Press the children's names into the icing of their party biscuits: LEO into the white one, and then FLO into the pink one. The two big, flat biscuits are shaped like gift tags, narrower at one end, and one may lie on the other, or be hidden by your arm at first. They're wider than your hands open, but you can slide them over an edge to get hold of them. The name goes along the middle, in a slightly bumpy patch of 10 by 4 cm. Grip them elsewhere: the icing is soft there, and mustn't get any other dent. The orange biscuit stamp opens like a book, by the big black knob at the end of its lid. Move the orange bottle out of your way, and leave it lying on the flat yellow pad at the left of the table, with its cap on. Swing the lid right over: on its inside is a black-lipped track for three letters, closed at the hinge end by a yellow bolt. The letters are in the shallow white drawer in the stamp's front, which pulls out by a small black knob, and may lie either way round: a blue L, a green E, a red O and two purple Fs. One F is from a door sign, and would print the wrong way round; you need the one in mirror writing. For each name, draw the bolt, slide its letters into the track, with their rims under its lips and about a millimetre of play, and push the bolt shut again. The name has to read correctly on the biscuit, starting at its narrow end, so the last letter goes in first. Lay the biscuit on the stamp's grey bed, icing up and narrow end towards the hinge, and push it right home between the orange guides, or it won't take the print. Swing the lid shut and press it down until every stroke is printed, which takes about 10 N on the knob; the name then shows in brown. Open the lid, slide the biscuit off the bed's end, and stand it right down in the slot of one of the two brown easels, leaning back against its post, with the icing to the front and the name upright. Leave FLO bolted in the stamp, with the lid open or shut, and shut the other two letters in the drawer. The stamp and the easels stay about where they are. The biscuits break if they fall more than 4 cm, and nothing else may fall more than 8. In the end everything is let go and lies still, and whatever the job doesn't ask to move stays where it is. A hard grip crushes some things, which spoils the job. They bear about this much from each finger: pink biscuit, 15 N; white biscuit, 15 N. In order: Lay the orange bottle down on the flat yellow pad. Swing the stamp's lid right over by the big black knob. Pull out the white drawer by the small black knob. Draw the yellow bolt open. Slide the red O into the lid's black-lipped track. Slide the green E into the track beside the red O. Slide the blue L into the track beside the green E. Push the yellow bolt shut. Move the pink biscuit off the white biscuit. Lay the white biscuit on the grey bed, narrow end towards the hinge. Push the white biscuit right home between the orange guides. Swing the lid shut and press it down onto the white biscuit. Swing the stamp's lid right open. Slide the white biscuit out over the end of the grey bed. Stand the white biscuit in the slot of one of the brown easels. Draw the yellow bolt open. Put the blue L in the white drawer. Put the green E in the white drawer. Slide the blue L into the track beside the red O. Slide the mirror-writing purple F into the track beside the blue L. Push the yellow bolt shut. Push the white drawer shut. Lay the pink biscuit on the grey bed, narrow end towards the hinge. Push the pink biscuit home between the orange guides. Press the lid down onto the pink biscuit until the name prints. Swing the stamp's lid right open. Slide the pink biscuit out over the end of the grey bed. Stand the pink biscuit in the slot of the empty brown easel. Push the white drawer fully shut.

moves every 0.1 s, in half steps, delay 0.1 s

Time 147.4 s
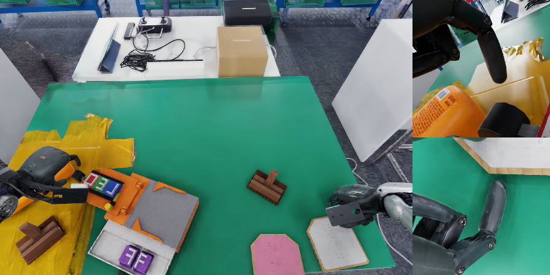C553 R599678308491593464474532591032e611599250 L400659335504596529443526422048e378600247

R502500481
R508500459
R517500445
R518502441
R515502446
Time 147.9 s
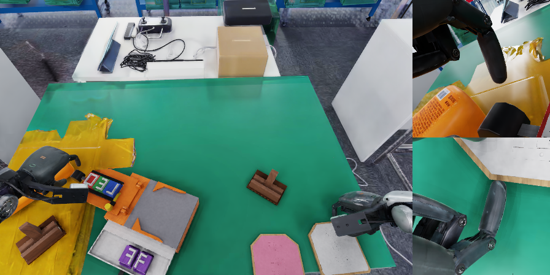C553 R601678299491593465473531591032e617598243 L400659335504596529443526422048e378600247

R512502450
R504502472
R500502492
hold
hold
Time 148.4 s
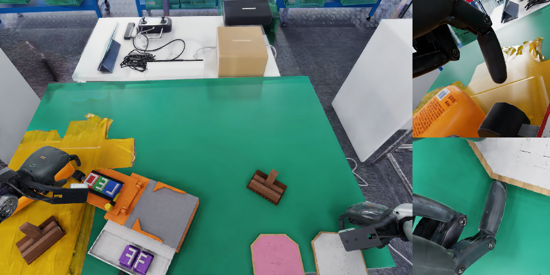C553 R603678294492593465474532591032e621597237 L400659335504596529443526422048e378600247

R496502499
R496502499
R496502499
hold
hold
